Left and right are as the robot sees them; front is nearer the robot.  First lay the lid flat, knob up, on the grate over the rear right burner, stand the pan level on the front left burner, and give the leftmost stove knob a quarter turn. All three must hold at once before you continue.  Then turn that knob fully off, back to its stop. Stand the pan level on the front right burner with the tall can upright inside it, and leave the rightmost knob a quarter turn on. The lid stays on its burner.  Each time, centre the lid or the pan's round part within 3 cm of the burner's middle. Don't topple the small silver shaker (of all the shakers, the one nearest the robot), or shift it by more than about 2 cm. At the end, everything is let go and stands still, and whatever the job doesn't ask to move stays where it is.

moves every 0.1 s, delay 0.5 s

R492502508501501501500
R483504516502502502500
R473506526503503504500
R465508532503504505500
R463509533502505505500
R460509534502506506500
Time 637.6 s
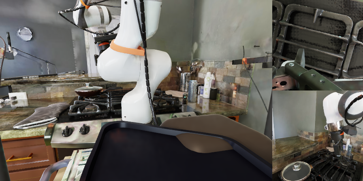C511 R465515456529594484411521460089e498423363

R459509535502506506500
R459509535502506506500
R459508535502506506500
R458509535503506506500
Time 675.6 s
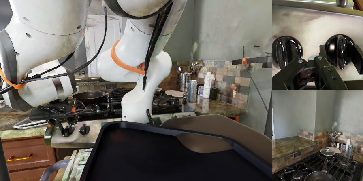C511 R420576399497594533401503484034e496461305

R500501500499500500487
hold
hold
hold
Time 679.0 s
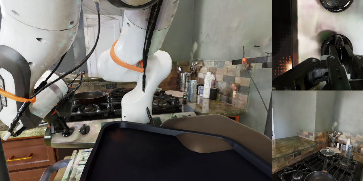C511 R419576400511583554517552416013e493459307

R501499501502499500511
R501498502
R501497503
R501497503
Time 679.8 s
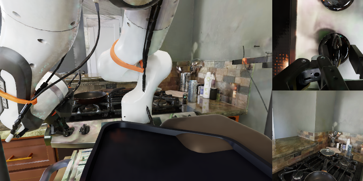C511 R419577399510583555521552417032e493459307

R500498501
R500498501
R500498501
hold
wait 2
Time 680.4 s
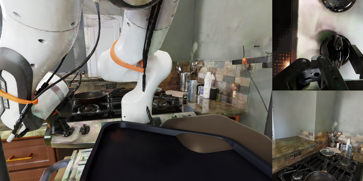C511 R419577400510583555521552417032e493459307

hold
hold
hold
hold
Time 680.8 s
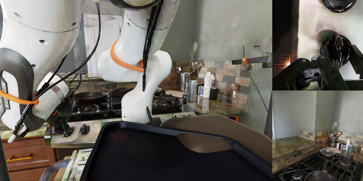C511 R419577400510582556521553418032e494459307

R500500499500501500468
R500500499500501500468
R500500499500500500470
R500500499500500500480
R500500500500500500487
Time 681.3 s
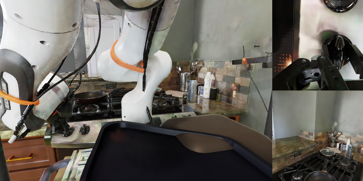C511 R419576400510582556521554418032e494459306

R500500500500500500487
R500500500500500500487
hold
hold
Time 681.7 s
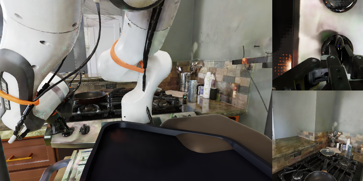C511 R419576400510582556520554418013e494459306

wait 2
R500500499499507504490
R500500499498514508490
R500500499497519511490
R500500499497522512490
R500500499496523513490
R500500499496524513490
R500500499496525513490
R500500499496525513490
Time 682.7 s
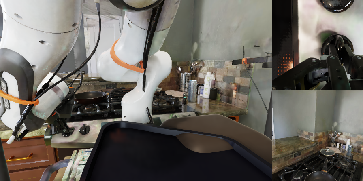C511 R419576400510583555512554417013e494459306

R500500499496525513490
R499500499495524513490
R499500499495524513490
R499500499495524513490e499508495
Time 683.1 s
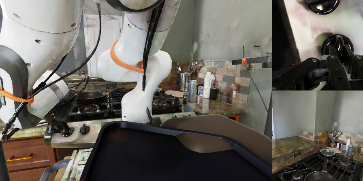C511 R419576400510585551487552416013e494460306

R499500499495524513490e500508495
R499500499496524513490
R499500499496524514490
R499500499496524514490
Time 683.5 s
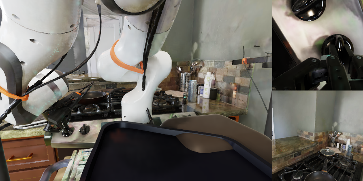C511 R419576400509588547460546421013e494461306

R499500499496524514490
R498500499496524514490
R498500499496524514490
R498500499496524515490
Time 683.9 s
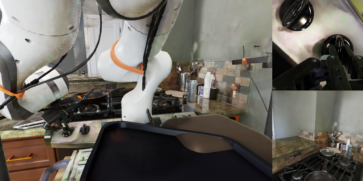C511 R419577399508591542437537432013e494462305

R498500499496524515490
R498500499497524515490
R498500499497523515490e507509494
R498500499497523515490
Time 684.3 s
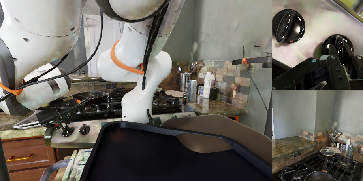C511 R419577399504593537418525448013e494462304

R498500499498516511490
R498500499498510506490
R498500500499505504490
R498500500499504503490
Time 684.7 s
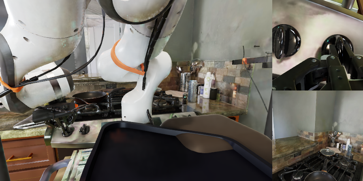C511 R419577399500594534406511469013e496463304

R498500500499504503532
R498500500499504503532
R498500500499503502532
R500501499500501500524
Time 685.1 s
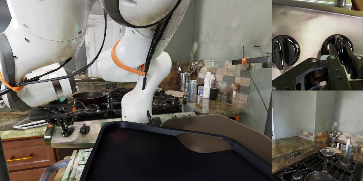C511 R419577399496594533402502482013e497464303

R502502499500499499515
R502503498499499499506
R502503498
R502503499
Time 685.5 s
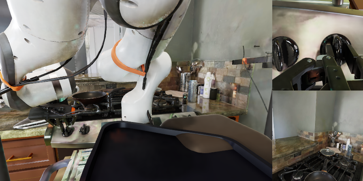C511 R418576399495594533401500486026e497465303

R502502499
R502502500
hold
hold
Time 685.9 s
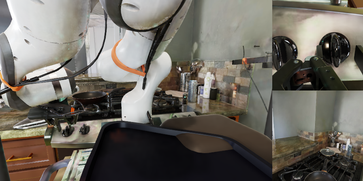C511 R418576399494594533401499487046e497465303

hold
hold
hold
hold
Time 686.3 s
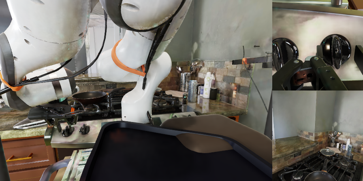C511 R418576399495595532401499487046e497465303

hold
hold
hold
hold
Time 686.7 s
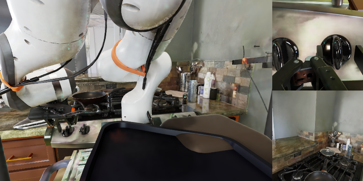C511 R419576399495595532401500486046e497465303

R500488498
R500477496
R502457499499500501500
R504442503499501503500
R508436517497503506500
R511437530496504509500
R516442541494505510500
R519447548493505510500
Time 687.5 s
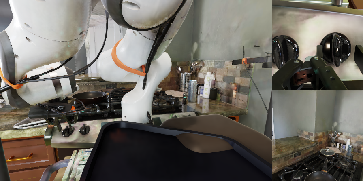C511 R418574399495595532401500485046e499464303

R522457547493504509487
R524466545494504508487
R525473541494503507489e476492504
R529479539494503506500e475490506
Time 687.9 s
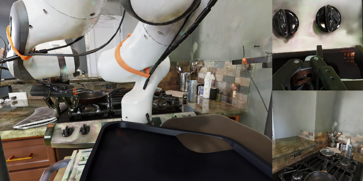C511 R418557404488595528401491487046e507462305

R532483538494503506500
R534487537494503506500
R536492536493503506500
R537497535492503506500
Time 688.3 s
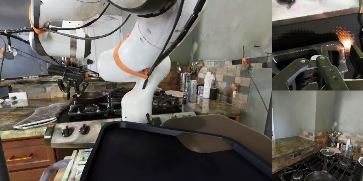C511 R422543418477595522403478492033e504459307

R537500534491503506500
R538504534491503506500
R537506535491503507500e473457550
R535506535491502507500e475457555
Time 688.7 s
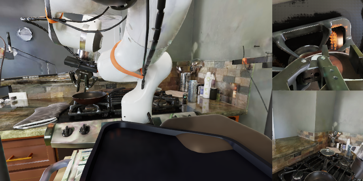C511 R429537429469593519405470495032e496456309

R532507534491502506500
R527507531491502506500
R523508527491501505500
R520508522492501504500
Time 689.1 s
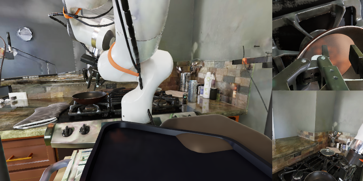C511 R439536440462591515408462499032e489448316

R517507518493501503500
R516507514494501502500
R514506511495501502500
R514506510496501501500
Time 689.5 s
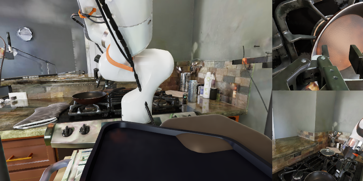C511 R448537449456589512411455503032e483439329

R514506509496501501500
R515507509496501500500
R515507509496501500500
R514507507496501500500
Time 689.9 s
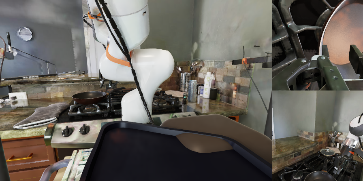C511 R451539454452587509413451506032e482432339

R512506505496501499500
R511505503497500499500
R510504502497500498500
R510504501497500498500
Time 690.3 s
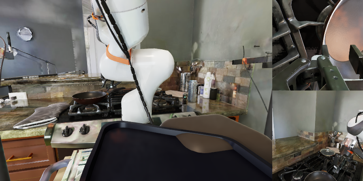C511 R453539457450586508414449507032e483430344

R510504501497501498500
R508503501498501499500
R505502501
R502501500
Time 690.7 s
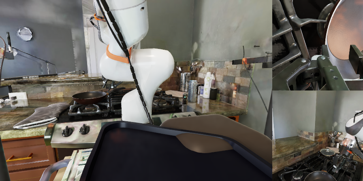C511 R454540458449586507415448507032e483429347

hold
hold
hold
hold
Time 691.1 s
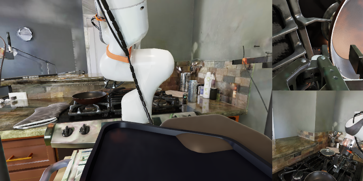C511 R456541458450586506414450507032e484428348

R494510500
R489520501
R484529501
R480535502
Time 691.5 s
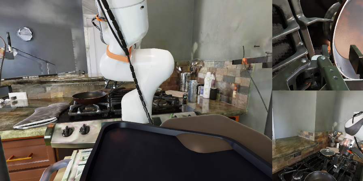C511 R456541458450586505414450508032e484428349

R483529501
R485527501
R486523502
R487520503
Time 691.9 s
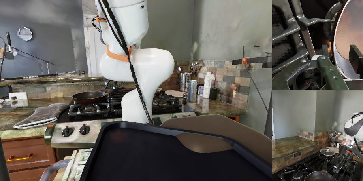C511 R456543458450587505414450509032e484427351

R489514502
R492509502
R494505502502500500468
R495503502503500500468
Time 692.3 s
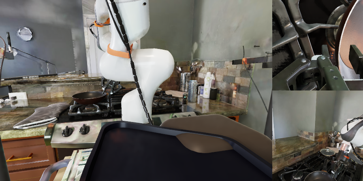C511 R452550458451587504414451510032e485425359

R495503502503500500470
R496503500502499500480
R498503499501499500489
R500502499
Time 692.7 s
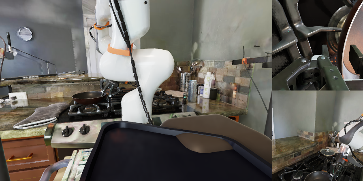C511 R450554459450587503414450510031e486424363

hold
hold
R501501499
R501501499
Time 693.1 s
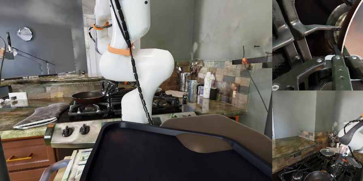C511 R449554459450587505414450509004e486424364

R501501499
R501501499
R501501499
R501501499
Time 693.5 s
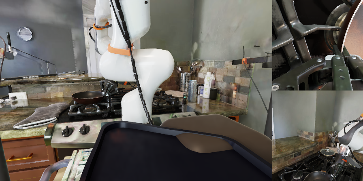C511 R449554459450587505414450508004e486424364

R501495499
R501489499
R501484499
R501479498
R501479498
R500479499
R500481499
R500482499
R500483498
R500483498
R500484499
R500488500
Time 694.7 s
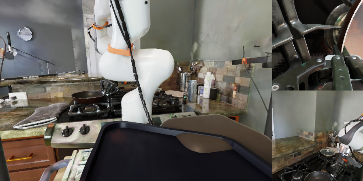C511 R449553459451587505413450507004e486424363

R500492501
R501497500
hold
R501503500
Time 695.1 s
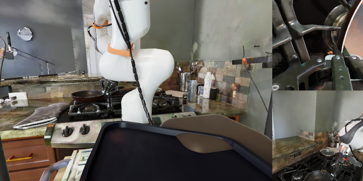C511 R449552459451587504414450508004e485425361

R500503500
R500502501
R499502502
R499502502
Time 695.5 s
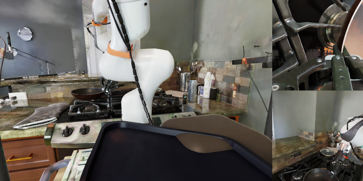C511 R449548459450587505414450508004e485425357

R499502502
R499502502
R499501502
R499501502
R499500503
R499500503
R500499504
R500499503
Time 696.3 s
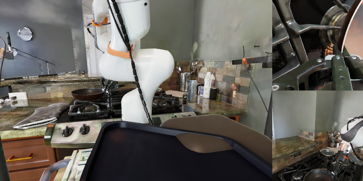C511 R449549458450587505414450509004e485425357

R500499503
R501500502
hold
hold
hold
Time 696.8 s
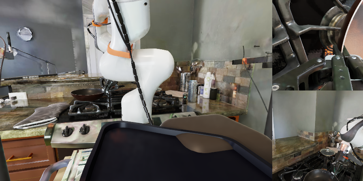C511 R449549458450587504414450509004e485425358

hold
R512495502
R523490504
R536487506
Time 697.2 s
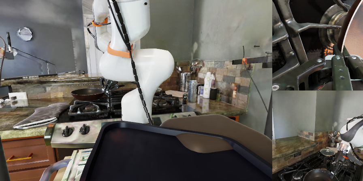C511 R449549459450587505414450508004e485425358

R543484505
R546483504
R546485503
R546489502
R545492501
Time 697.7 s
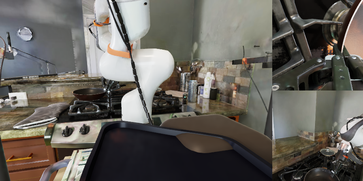C511 R452549460451587506414450509004e486425358

R530494499
R530496499
R532497501498498501497
R538498502498498501497
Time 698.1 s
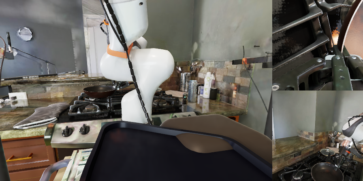C511 R467546464451587506414451509004e486425360

R529498501497499502497
R531499502497499502497
R533499503497498502497
R538498504497498502497
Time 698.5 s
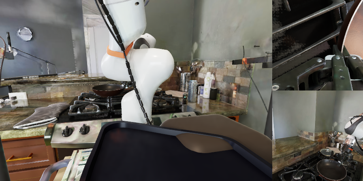C511 R479544466452587508413451509004e487424362

R528498502497498503497
R530498503497498503497
R532499503497498502497
R538499504498498502497
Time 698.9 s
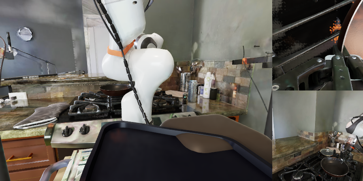C511 R490544467452588508413452509004e489423366

R528498502498498502497
R529498502497498503497
R531499503497498503497
R537498504497498503497
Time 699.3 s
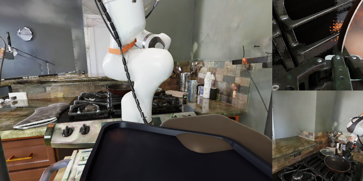C511 R501544469452587508413452509004e492423371

R528499502497498503497
R530499503497498503497
R531499503497498503497
R536499504498497503497
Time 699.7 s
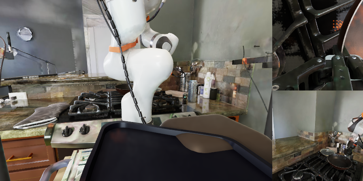C511 R513544471453588508413452509004e496422377

R527499502498498503497
R529499503497498503497
R531499503497497503497
R536499505497497503497
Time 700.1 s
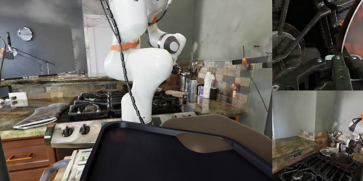C511 R524544473452588508413452510004e501423382

R526499503498498503497
R528503503497498503497
R528507503497497503497
R530508504497497503497
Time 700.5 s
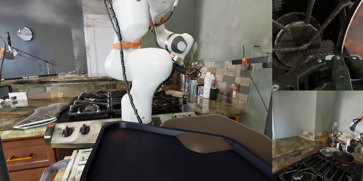C511 R535544475453588508413452510004e506424387

R524507503498497503497
R519510502498498503497
R512512501497498503497
R508512500497498503497
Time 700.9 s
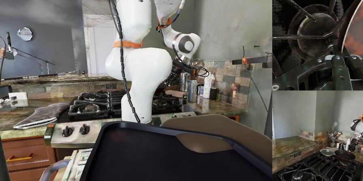C511 R547544477453588508413452510004e512425392

R505511500497497503497
R502508500498497503497
R499507499498498503497
R497507498498498503497
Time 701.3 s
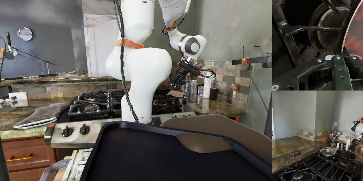C511 R556547479453588508413452510004e517428397

R495508497498498503497
R494509497499498503497
R494510497499498502497
R494508497
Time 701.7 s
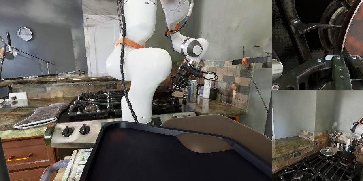C511 R560551480453588507413452510004e521429400

R494505498
R494503499
R494501499499499501529
R494501499499499501529
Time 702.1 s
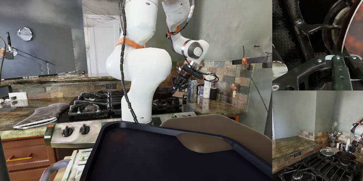C511 R560553480452587506413451509004e522430402

R494501499499499501527
R493502498499499502518
R494502498499499502510
R495502497
